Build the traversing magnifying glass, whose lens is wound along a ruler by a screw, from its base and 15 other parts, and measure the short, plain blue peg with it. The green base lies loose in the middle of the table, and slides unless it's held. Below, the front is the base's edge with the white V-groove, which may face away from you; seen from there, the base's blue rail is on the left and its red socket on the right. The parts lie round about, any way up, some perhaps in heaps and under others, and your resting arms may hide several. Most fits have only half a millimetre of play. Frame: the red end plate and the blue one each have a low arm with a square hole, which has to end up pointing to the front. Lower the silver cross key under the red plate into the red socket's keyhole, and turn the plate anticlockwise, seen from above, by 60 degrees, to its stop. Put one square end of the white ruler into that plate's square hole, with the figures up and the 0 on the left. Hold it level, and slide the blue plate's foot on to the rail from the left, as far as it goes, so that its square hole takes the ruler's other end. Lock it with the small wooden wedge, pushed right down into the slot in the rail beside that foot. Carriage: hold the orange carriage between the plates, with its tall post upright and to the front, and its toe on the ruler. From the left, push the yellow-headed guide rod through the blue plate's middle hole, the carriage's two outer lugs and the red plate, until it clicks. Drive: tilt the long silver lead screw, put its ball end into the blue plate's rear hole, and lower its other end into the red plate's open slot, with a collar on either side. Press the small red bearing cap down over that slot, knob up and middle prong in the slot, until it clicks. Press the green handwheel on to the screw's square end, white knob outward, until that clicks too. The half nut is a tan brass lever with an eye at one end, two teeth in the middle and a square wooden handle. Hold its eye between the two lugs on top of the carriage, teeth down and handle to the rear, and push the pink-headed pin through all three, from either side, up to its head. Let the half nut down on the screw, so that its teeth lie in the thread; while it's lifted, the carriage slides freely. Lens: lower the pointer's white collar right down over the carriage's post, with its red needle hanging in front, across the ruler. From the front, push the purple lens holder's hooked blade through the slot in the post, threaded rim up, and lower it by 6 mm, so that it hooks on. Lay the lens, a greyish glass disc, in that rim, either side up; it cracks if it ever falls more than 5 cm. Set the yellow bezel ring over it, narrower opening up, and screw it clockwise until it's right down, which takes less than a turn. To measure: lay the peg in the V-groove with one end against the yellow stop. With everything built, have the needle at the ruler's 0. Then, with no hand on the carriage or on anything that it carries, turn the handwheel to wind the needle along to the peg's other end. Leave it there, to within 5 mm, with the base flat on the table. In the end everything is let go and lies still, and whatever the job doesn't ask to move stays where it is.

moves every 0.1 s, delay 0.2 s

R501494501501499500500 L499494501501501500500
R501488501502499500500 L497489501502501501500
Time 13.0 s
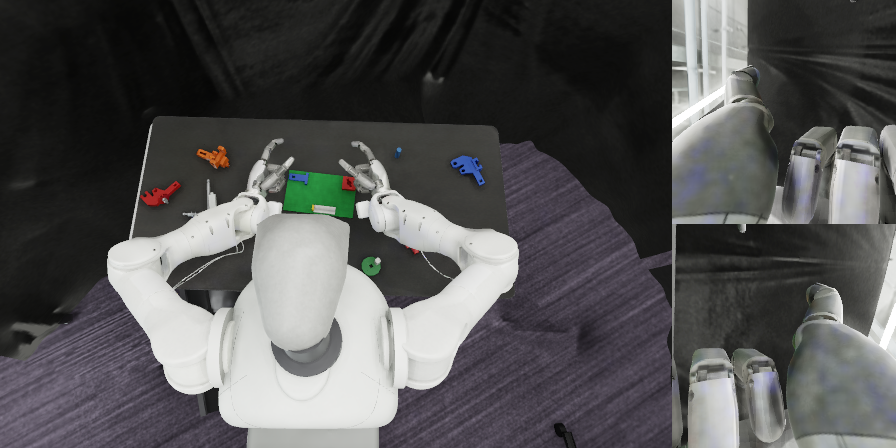C572 R511768386410487543470448420096e591724299 L470765387585478547471555579096e389731296

R501486502502499499500 L496487501
R502487502502498499500e506502493 L497488502502501501500e495503491
R502487502502498500500e506504492 L497487502502502501500e496506490
R502488502502499500500 L496489501502501501500
R502486502503499499500 L496487501
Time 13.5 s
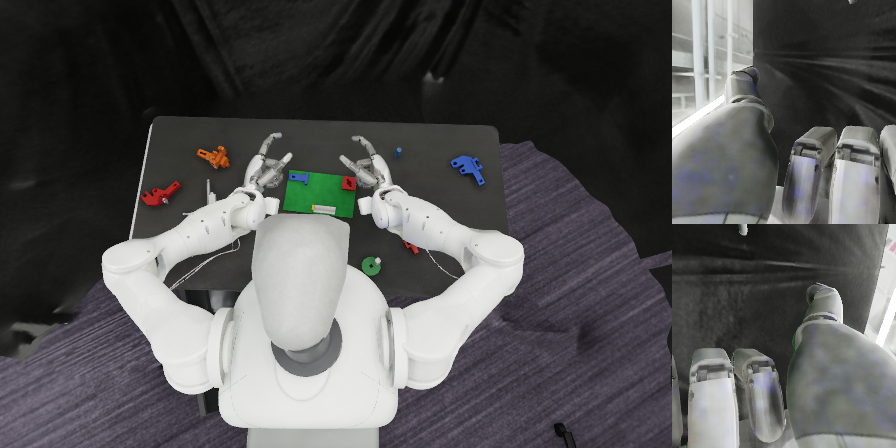C572 R511761387409486540472451418096e593723298 L469759388587477544472551581096e387730294

R502490501 L497491501501501501500
R501490501501499500500 L497491501502501501500
R501488501502498500500e504502495 L497489501502501501500e497502494
R502486502502498500500e504502494 L497487502502502501500e497503493
R502488502502499500500 L496488501
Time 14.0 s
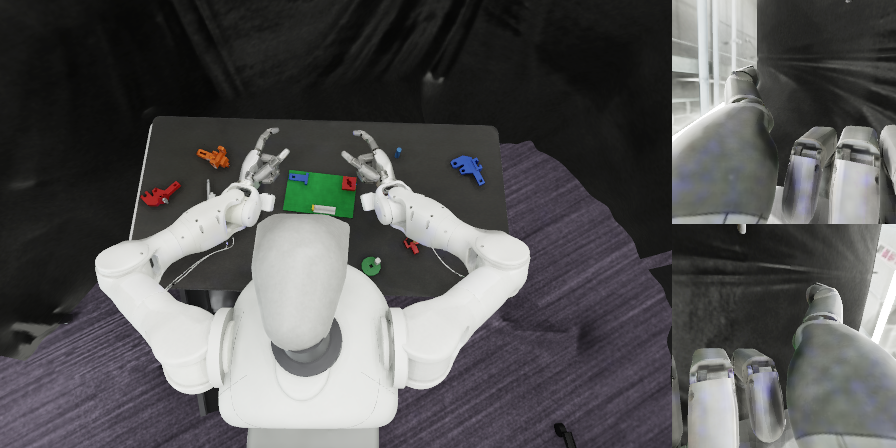C572 R512755388408485537473454415096e595721297 L468753389588477542473548583096e385729293

R501487502503499499500 L496487501502501500500
R501486501502498499500 L496487502503501501500
R502486502502498500500 L497487502
R502490502 L498491501501501501500
R501490501502499500500 L497491501502501501500
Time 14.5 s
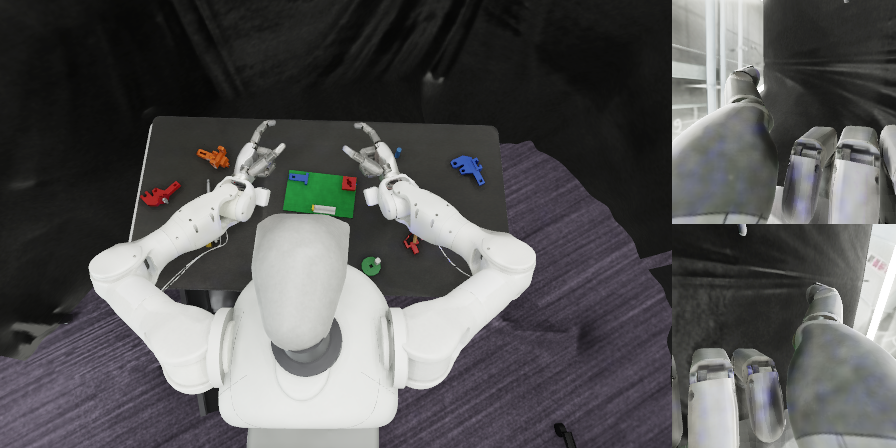C572 R513748388407485534475458413096e597720295 L466746389589477539474545586096e383728291

R501487501502499499500 L496489501502501501500e498501496
R502486502502498499500e503500496 L497487501502501501500e498501496
R502486502502498500500e503501496 L497488501502501500500
R502488502502499500500 L497487502502502500500
R501486502502499499500 L496487502502502501500
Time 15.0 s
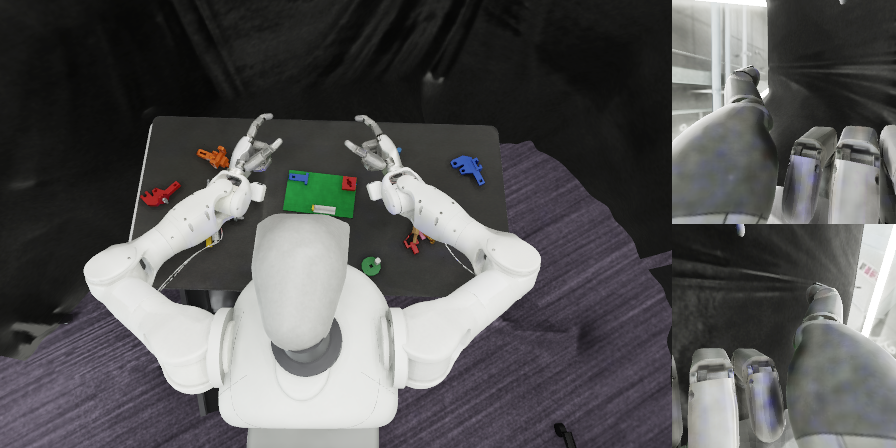C572 R514741389406484531477461411096e598718295 L465740390590476536475541588096e381727290

R501486502502498499500 L496487502
R501490501 L498491501501501501500
R502491501502499500500 L498491501502501501500
R501488501503499500500 L497488501502501501500
R501486502502499500500 L496487501502501501500
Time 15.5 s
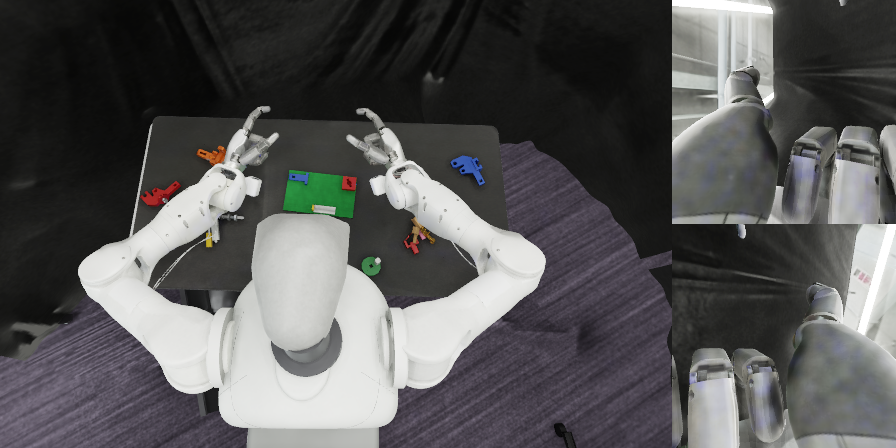C572 R514735390405484528479464409096e599716294 L464733391591476533477538590096e380724290

R502486502502498499500 L496487502502501501500
R502486502502498499500 L497487502502501501500
R502486502502499500500 L497487501502501501500
R501486502503499500500 L497487501502502501500
R501490501 L497491501
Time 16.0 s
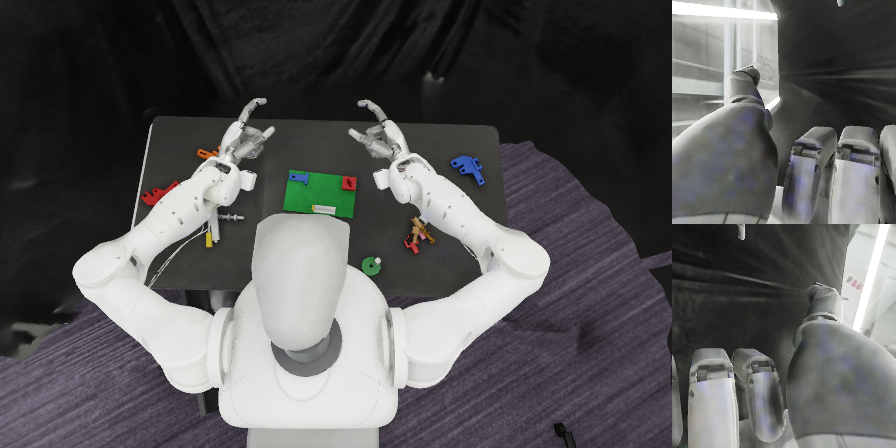C572 R515728391404484525481469407096e600714294 L462726392592476530478534592096e379722290

R501490501501499499500 L497491501502501501500
R501488502502498499500 L497488502
R502486502503498500500 L497487502502501501500
R502486502 L497487501502501501500
R502486502502499500500 L496487502502501501500
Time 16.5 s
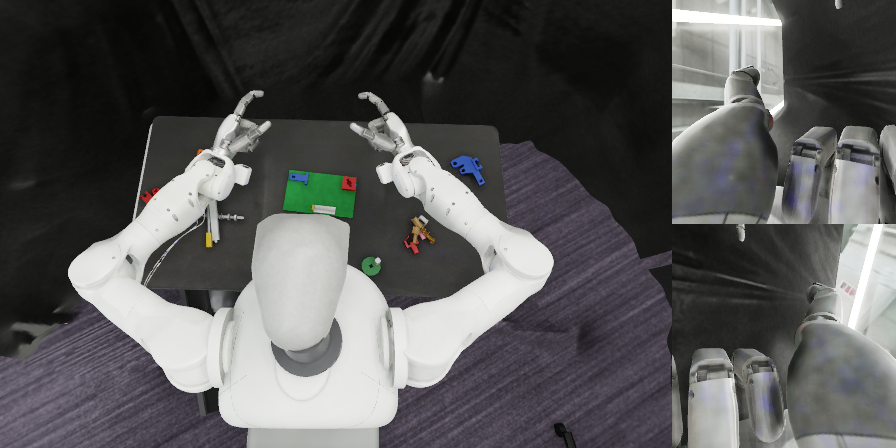C572 R516721391404483522484472405096e600712294 L461720392593477527480530593096e378720290

R501487501503498499500 L496487502502501501500
R501487502503498499500 L496487502502501501500
R501490502 L498491501
R501490501501499500500 L498491501502501500500
R502488501502498500500 L497489501502502501500
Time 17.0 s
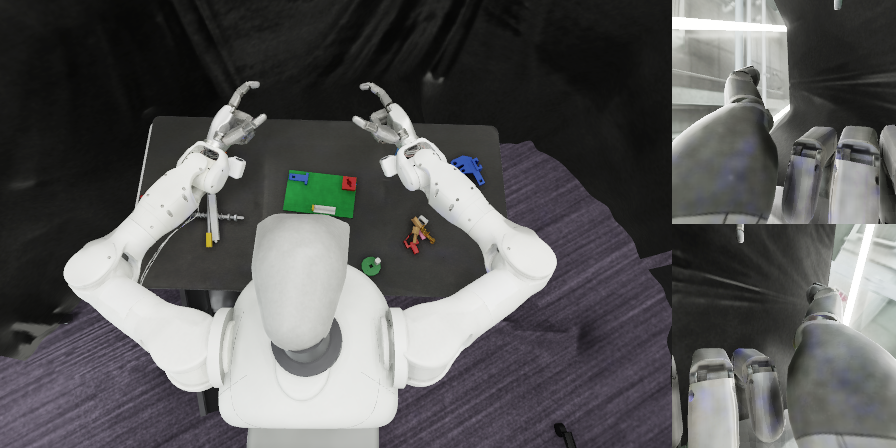C572 R516714392403483518486477404096e601710294 L459713393594477525482527595096e378718290

R502486502 L496487501502501501500
R502486502502499499500 L496487502502501501500
R501486502503498499500 L497487502502501501500
R501486502 L497487501502501501500
R501486501502499500500 L497487501502502501500
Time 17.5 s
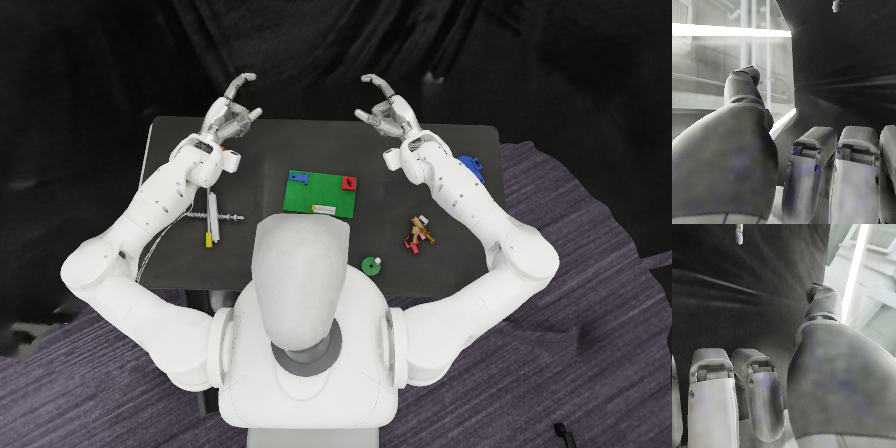C572 R517707393403484515488480403096e601708295 L458707394595477521484523596096e377716290

R501490501 L497491501
R501497501 L499496501
hold
hold
hold
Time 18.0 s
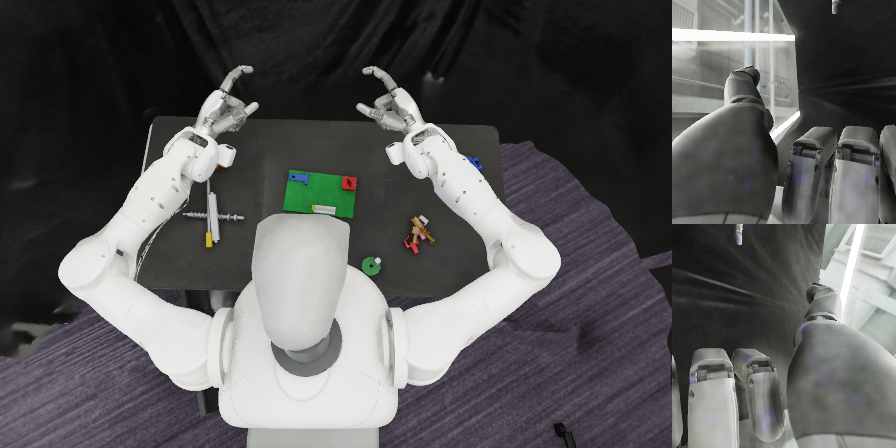C572 R518703394402483513489483402096e601707295 L456703394596478519485521597096e377715290

R502505500502499495460
R504511501504498491460
R505513502505498490463
R504509501503498493481
R503509501503499493493
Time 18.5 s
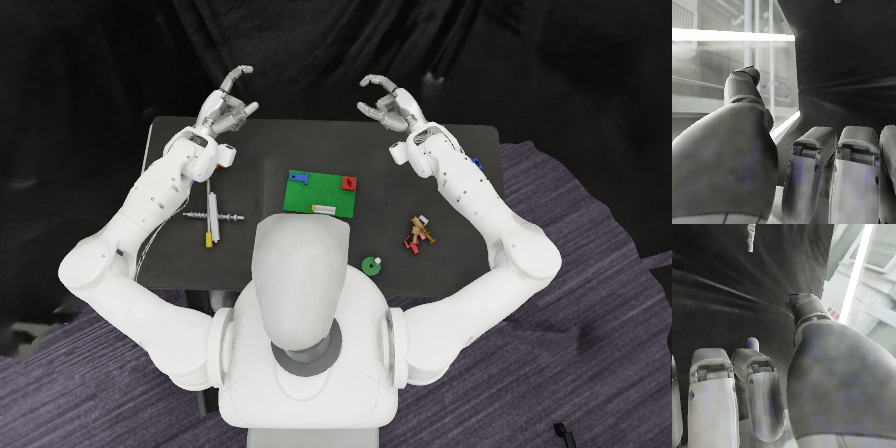C572 R519706394401492511490487401047e601707295 L456703394596478519485521597096e377715290

R504512502504499490500
R505512502504498489500
R504509501503499493500
R504509501503499493500
R505512502504498490500
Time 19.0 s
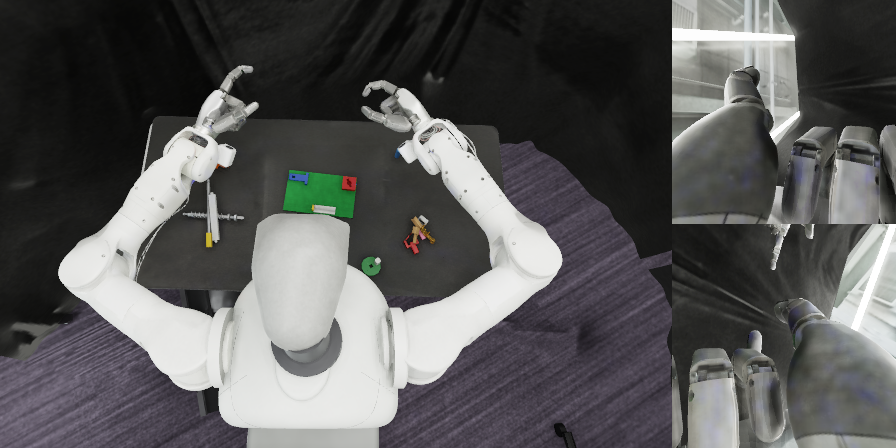C572 R520712394401508508492495400031e601705296 L456703394596478519485521597096e377715290

R505512502505498490500
R503508501503499493500
R503509501503499493500
R504512502504498491500
R504513502504498490500
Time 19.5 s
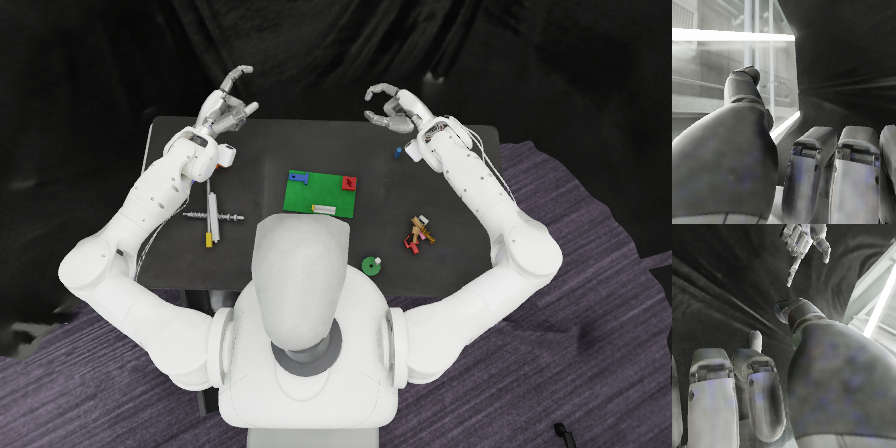C572 R523717395403523507494502400031e601704296 L457703394596478519485521597096e377715290

R503509501503499493500
R503508501504499493500
R504511501504498490500
R505512502504498490500
R503509501503499493500
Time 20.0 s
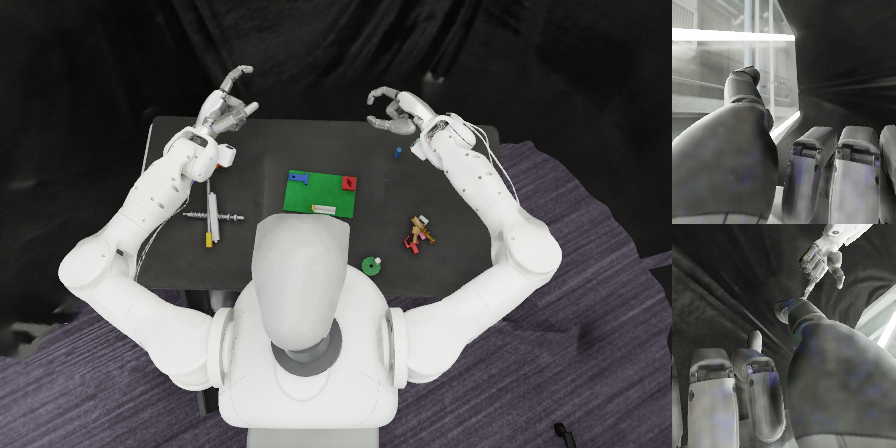C572 R525724395408539506498510401031e600703297 L457703394596478519485521597096e377715290

R503509501503499493500
R504512502504498490500
R504513502505498490500
R503509501504499493500
R504508501503499493500
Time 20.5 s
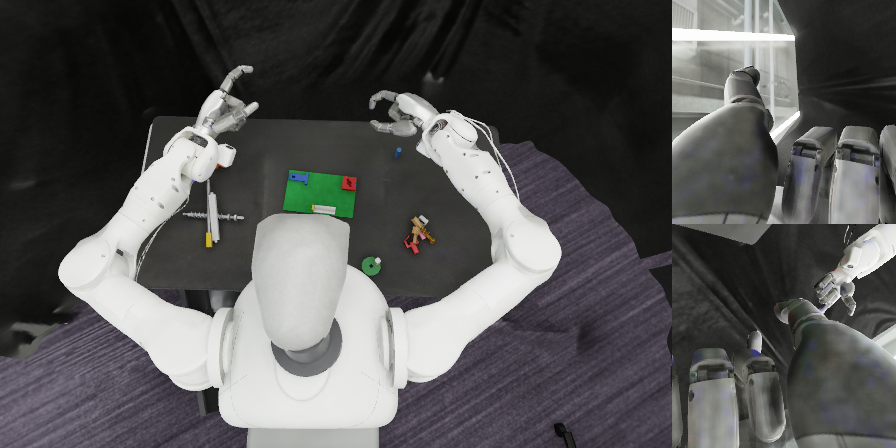C572 R527730396416553506503516401031e600702298 L457703394596478519485521597096e377715290

R504511501504498490500
R504513501504498490500
R503509501503499493500
R503508502503499493500
R504511502504498491500
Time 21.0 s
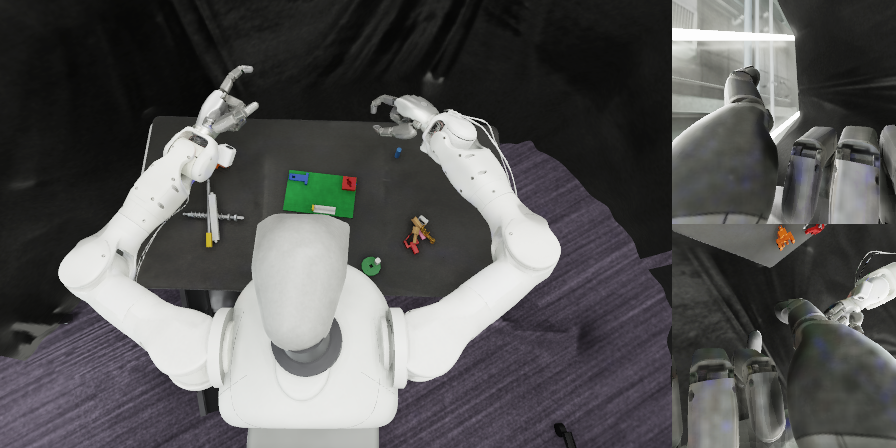C572 R529736396425566508509522403031e599701299 L457703394596478519485521597096e377715290

R505513502505498490500
R503509501504499493500
R503508501503499492500
R504511502504498490500
R504513502504498490500
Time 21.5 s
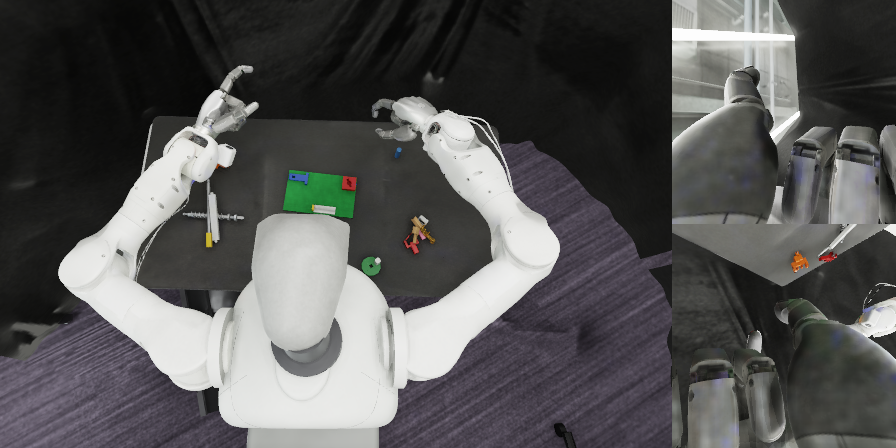C572 R531742397436576510516526405031e599700299 L457703394596478519485521597096e377715290

R503509501503499493500
R503509501504499493500
R505511502504498491500
R505512502504498490500
R503509501503499492500
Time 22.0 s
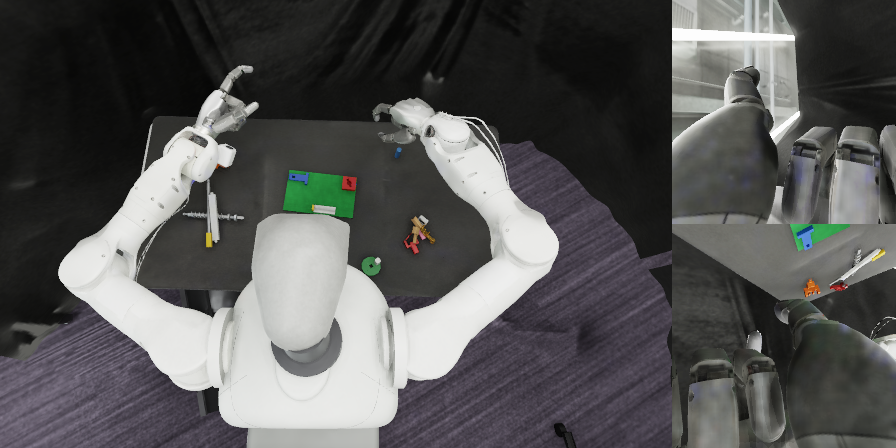C572 R533748398450585514523529407031e598699300 L457703394596478519485521597096e377715290

R502509501503499493500
R504512501504498491500
R504513501505498490500
R503508502504499493500
R503508502503499493500
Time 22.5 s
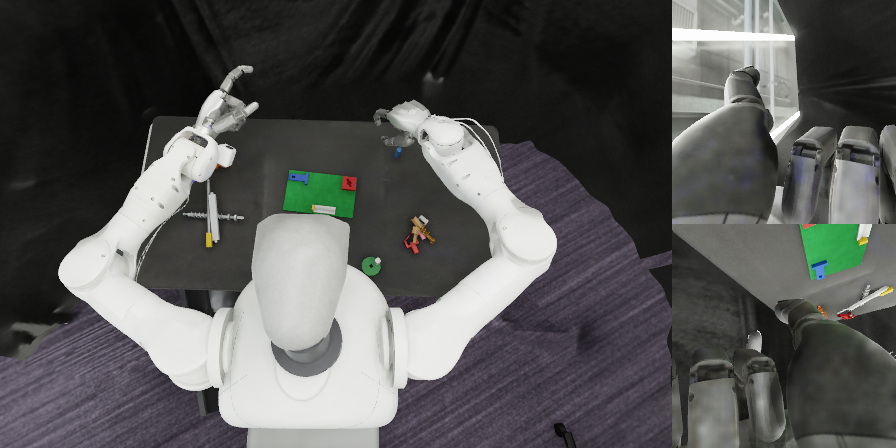C572 R535754398465592518531530410031e597699301 L457703394596478519485521597096e377715290

R504512502504498490500
R504513501505498489500
R503508501503499493500
R503508501503499493500
R504512502504498491500
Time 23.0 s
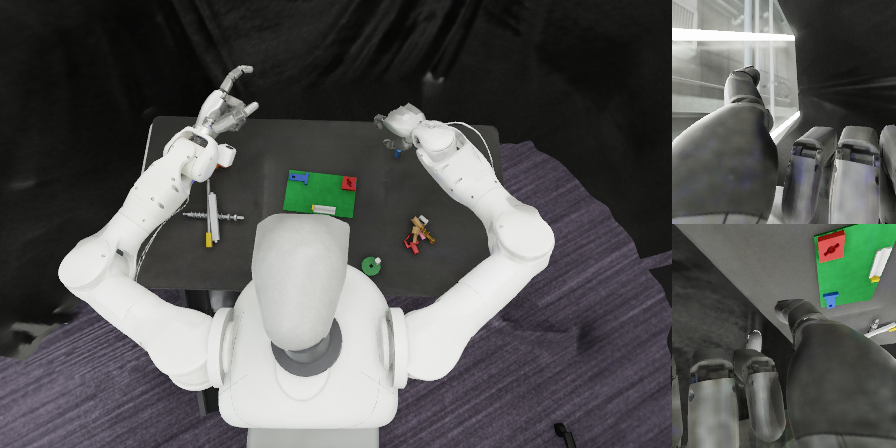C572 R538760399479595524539530413031e596698302 L457703394596478519485521597096e377715290

R504513502505498490500
R503509501503499493500
R502509501503499493500
R504511502504498490500
R504512501504498490500
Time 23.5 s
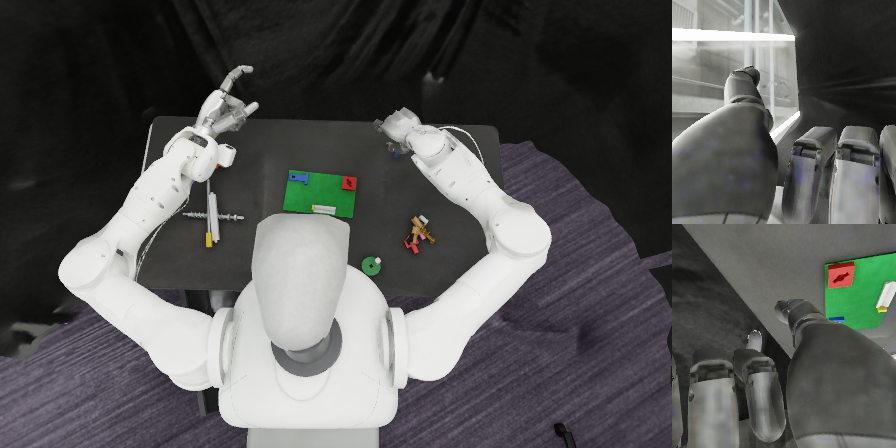C572 R540766400494595529545529416031e595698304 L457703394596478519485521597096e377715290

R503509501503499493500
R503509501504499493500
R504512501505498490500
R504513501504498490500
R503509501503499493500
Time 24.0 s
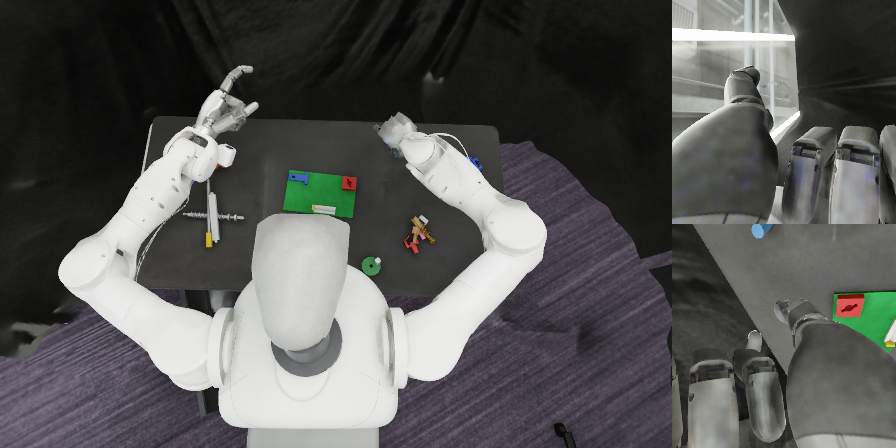C572 R542772400509593536553527419031e594698305 L457703394596478519485521597096e377715290

R503510501503499493500
R504512501504498490500
R504513501504498489500
R502509501503499493500
R503509501503499493500
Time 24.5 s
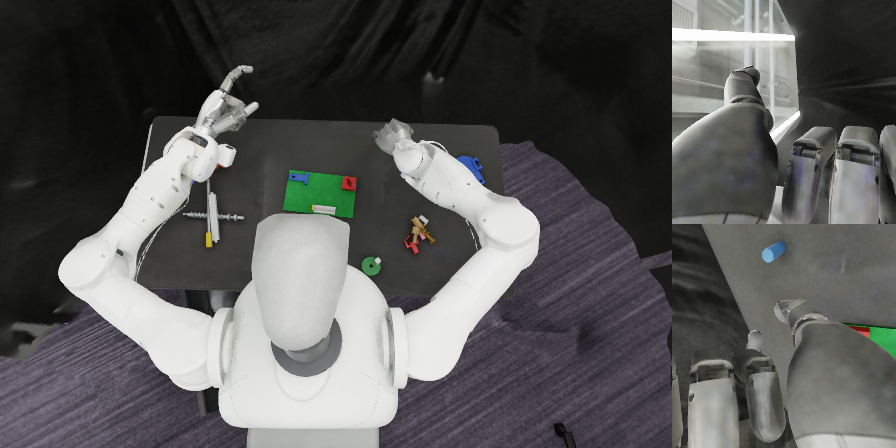C572 R545778401523587543559522423031e591699307 L457703394596478519485521597096e377715290

R505512502504498491500
R504513502505498490500
R503510501503499493500e489494508
R503510501503499493500e488492509
R503509502504498491500
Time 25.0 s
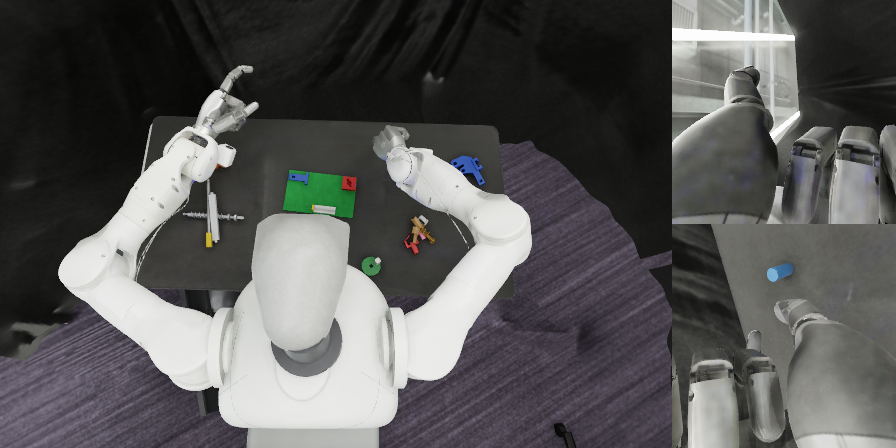C572 R547784402535580549564517425031e588700310 L457703394596478519485521597096e377715290

R503511501504498491500
R503510501504499492500
R503509501503499493500e486495509
R503508501502498493500e485493509
R502506502503498494500
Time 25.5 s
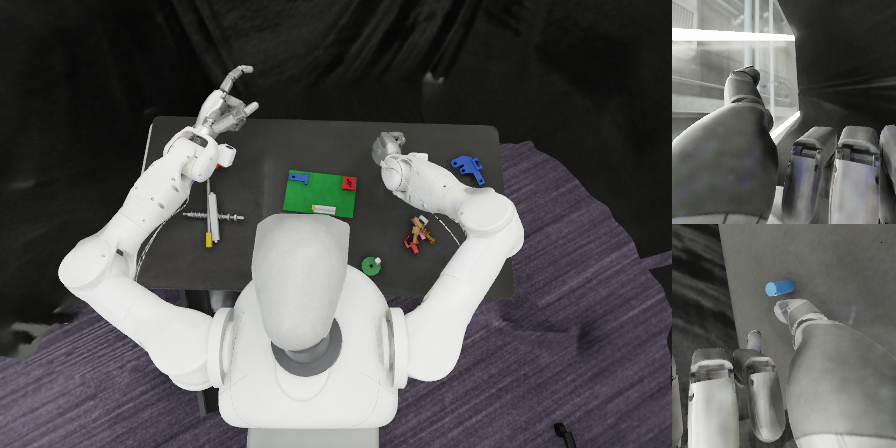C572 R549790402546570554568511428031e583699314 L457703394596478519485521597096e377715290

R502506501503499495500
R502506500502499495500
R502506501502499495500e488498506
R501504501501500497500e488496506
R500503501501500497500
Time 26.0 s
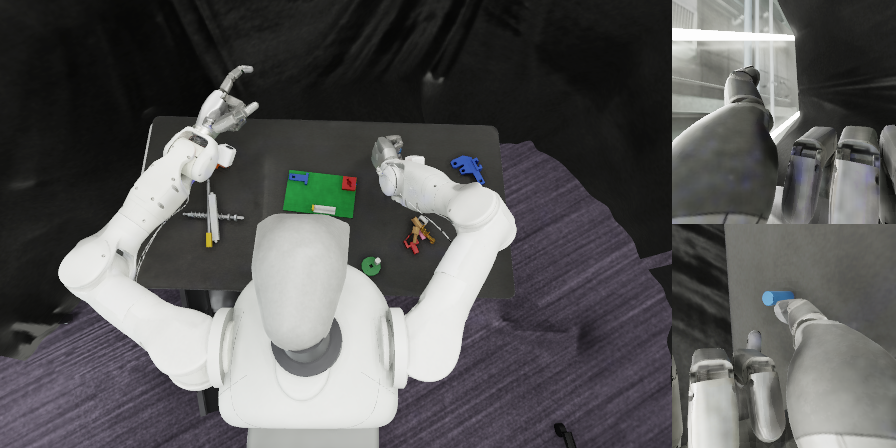C572 R551793403552563558571506430031e578699317 L457703394596478519485521597096e377715290

R501504501502499497500
R501504500502499497500
R501503500501500497500
R501503501501500497500
R501503501e492498504
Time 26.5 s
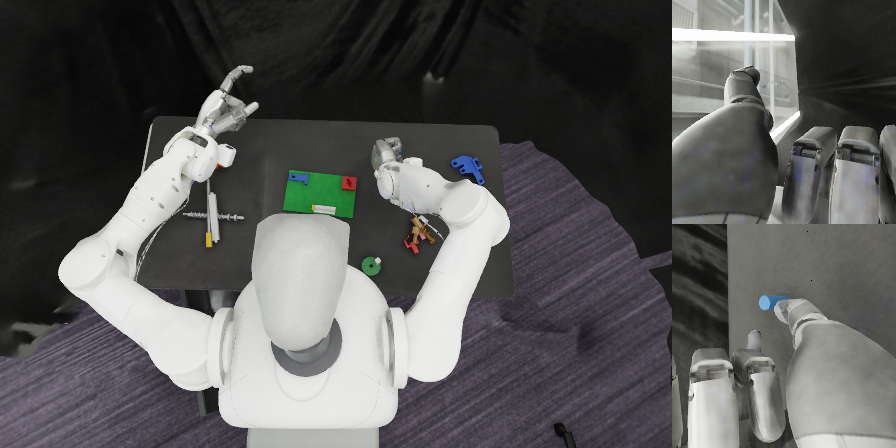C572 R551795403555558560572504431031e574699319 L457703394596478519485521597096e377715290

R501503500501499498500e491498504
R500502501501499497500
R501503501501499498500
R501503500501499498500
R501503500501500497500
